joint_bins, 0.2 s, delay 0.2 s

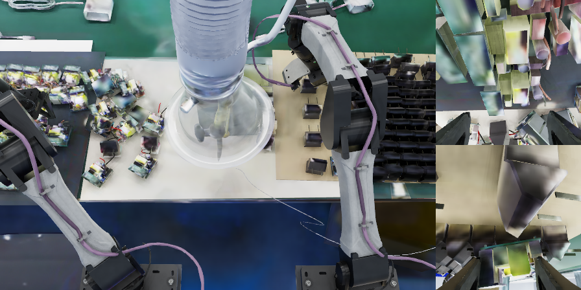R joints 11 145 130 -77 34 -89, 491 -232 65, 8 -55 -83, 98 17 -2, 43. L joints 38 136 117 -85 13 -45, 341 452 61, -5 -32 -95, 99 -10 -2, 60. Camera -86 44 909, 41 0 -91, 1 -100 0

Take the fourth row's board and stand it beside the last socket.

128 128 119 137 128 128 91 128 129 126 131 128 128 167
